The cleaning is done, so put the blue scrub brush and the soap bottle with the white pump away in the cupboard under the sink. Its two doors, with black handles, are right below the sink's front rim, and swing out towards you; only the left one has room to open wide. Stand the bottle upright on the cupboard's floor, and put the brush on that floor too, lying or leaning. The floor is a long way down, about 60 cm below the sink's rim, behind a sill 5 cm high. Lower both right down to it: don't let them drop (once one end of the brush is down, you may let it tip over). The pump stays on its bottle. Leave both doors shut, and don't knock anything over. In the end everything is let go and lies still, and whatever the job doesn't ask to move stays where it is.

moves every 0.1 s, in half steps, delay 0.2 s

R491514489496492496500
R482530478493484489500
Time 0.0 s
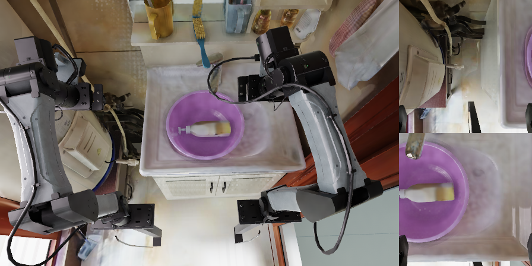C563 R540641350498588547600500505098 L419644344499589545600500503098

R471548464489474483500
R470552455492470479500
R484528469499478484500
R486526471501478484494
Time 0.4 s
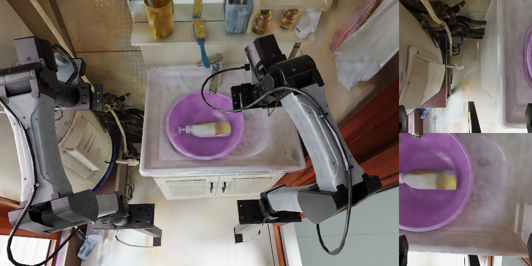C563 R535650344498593538598494518098 L419644344499589545600500503098

R485536467500474480494
R486532471499478482500
R486536471499478482500 L508506505498506500500
R482540468500474480500 L515514509498512502500
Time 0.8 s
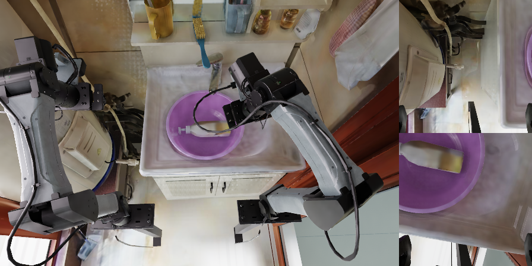C563 R531657338501594533593487533093 L419644344499589545600500503098

R486532473501478484500 L517514509498512502500
R486534473501476484495 L521518516498518502495
R482540468501472484495 L524520520498522502495
R486534471501476486500 L523520518498520502500
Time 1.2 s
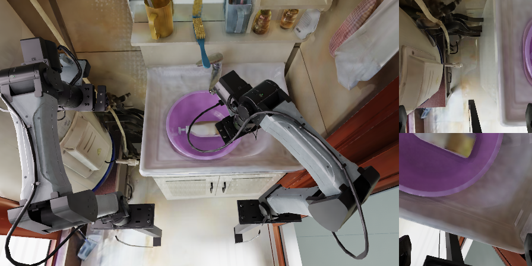C563 R528665332505596529587481546091 L421645344501590544600500498097

R484538471501476486500 L527522518496522502500
R480542468499472484500 L530520521498524502500
R482536470499476486500 L529518518498522502500
R480540468499476486495 L529520518498522502495
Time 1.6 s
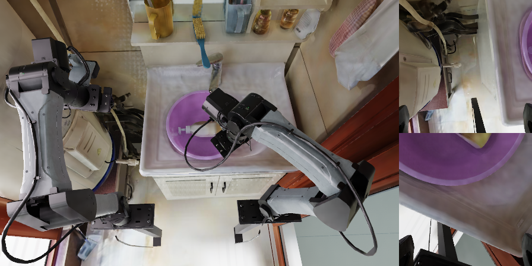C563 R525672326509596526577477559089 L424649346503591541599501490094

R477548466499472486495 L533522519498524500495
R480546468499476486500 L529520516498522500500
R483548466497476486500 L531522517498524500500
R479550462497472484500 L533522519498524500500
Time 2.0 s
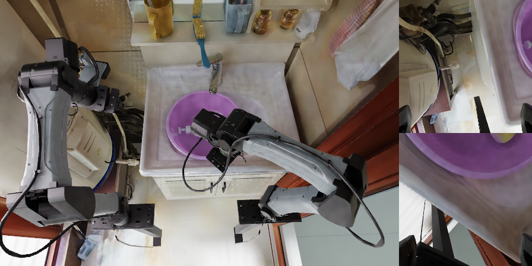C563 R521680319512596524565474572085 L428652348506592539598502479090

R483546466497476486500 L531520517498522500500
R483550464497474486495 L533524517498524500495
R483554461497470486495 L537526519498526500495
R487546465499474488500 L533522515498522500500
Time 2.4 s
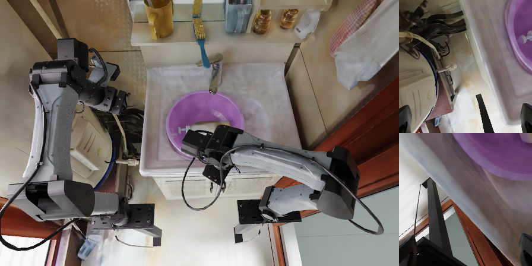C563 R518689311516596522549473583082 L432656351509593536595503468088

R489550465497472486500 L535526515498524500500
R487556461497468486500 L537526517498526500500
R492546469497474486500 L531522515498522500500
R496548470497470484495 L535526515498524500495
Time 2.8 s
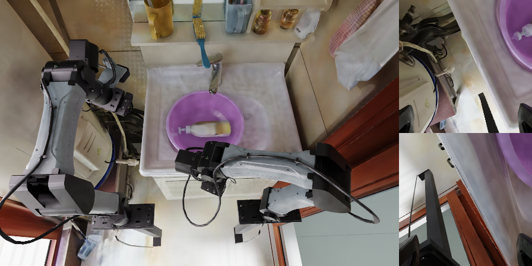C563 R515698304519596523532472590080 L437660353512593534591503458086

R490556469497466486495 L539528517498526500495
R493568467497458482495 L545534518498532500495
R496572472498456480500 L547538518496532502500
R497570482500454480495 L547540516496534502500
